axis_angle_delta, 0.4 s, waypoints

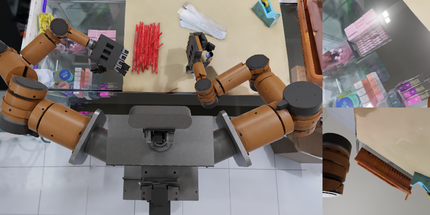R 417 -258 69, 7 -91 -40, -98 0 -17, 28, tips -97 -78 145, -96 -114 149, -63 -118 143, -38 -90 41, -19 -109 35. L 317 256 91, 8 26 -96, 25 -94 -24, 70, tips -94 70 152, -115 139 151, -92 160 150, -37 90 43, -19 109 34. Camera -146 -6 1270, 22 1 -98, 1 -100 0

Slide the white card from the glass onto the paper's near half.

right position: -5.7 4.6 -1.4; rotation: 0.03 0.44 0.90 0.3; gripper: 2.6; thumb: 0.1 0.0 0.0; index: 0.0 0.0 0.1; middle: 0.0 0.0 0.0; ring: 0.0 0.0 0.0; little: 0.0 0.0 0.0
left position: 0.0 0.0 0.0; gripper: 7.0; thumb: 0.0 0.0 0.0; index: 0.0 0.0 -0.1; middle: 0.0 0.0 0.0; ring: 0.0 0.0 0.0; little: 0.0 0.0 0.1
